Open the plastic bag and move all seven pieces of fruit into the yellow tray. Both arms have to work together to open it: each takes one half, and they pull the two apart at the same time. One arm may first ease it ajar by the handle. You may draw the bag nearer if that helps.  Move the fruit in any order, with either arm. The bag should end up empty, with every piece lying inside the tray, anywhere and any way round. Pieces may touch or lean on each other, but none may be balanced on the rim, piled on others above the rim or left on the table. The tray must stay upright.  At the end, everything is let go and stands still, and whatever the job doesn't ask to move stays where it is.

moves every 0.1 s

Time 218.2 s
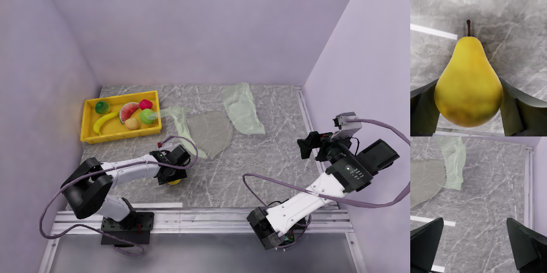C560 R588659340482531593598499520084 L467740332496593537595492529067

L494486494497500503504
L493472494497500503500
L495460495
L499456499501500499500
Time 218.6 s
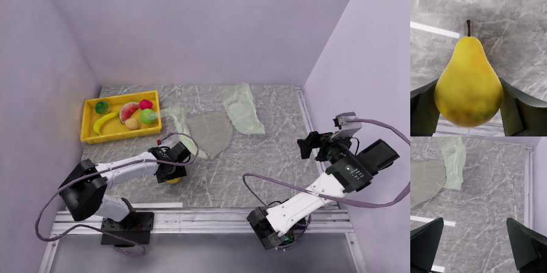C560 R588659340482531593598499520084 L467732332496593536596493529067

L501459501502500498500
L499475499
L497488497
L495496496
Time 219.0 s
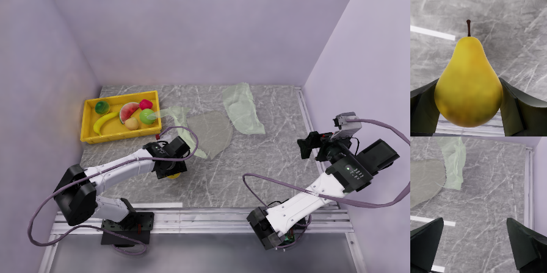C560 R588659340482531593598499520084 L468725333498592538595491529067

L496497496
L497497498
L499497498
L500496500
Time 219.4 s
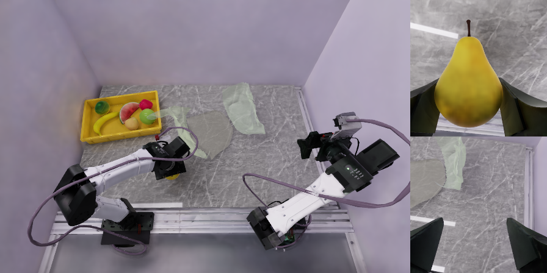C560 R588659340482531593598499520084 L467725332496593536595493529067

L501496501
L501497502
hold
hold
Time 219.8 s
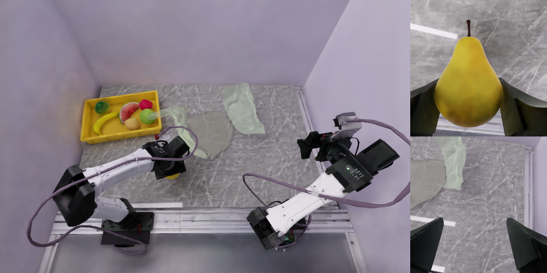C560 R588659340482531593598499520084 L467724332496593537595492529067

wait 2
L493498504500504501500
L487495508499508501500
L476490516499510501500
L469486523499510501500
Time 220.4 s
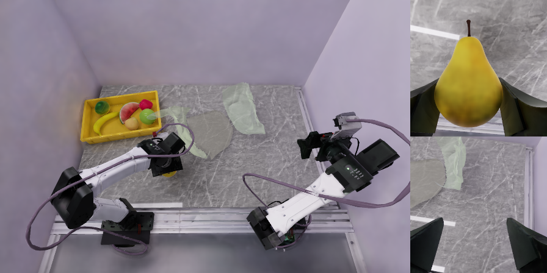C560 R588659340482531593598499520084 L463722335497593537596493526067

L475488519499510501500
L476487519499511501500
L475488518499511500500
L476489517498509500500
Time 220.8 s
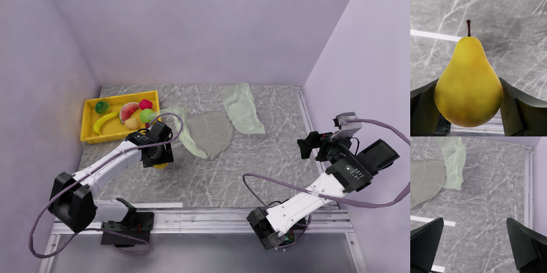C560 R588659340482531593598499520084 L454718342498593537598493521067

L472487521499509500500
L474487521499510500500
L475489521499510499500
L472491523499509500500
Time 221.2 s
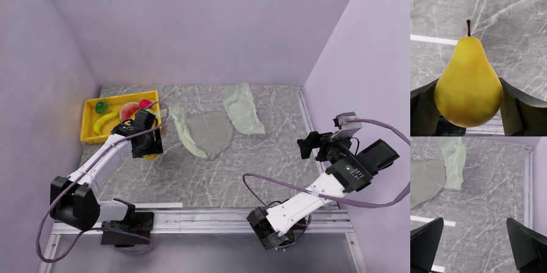C560 R588659340482531593598499520084 L444713350499592539598493518067

L472494523498510500500
L471494524498510500500
L469494527498510499500
L469495527498510499500
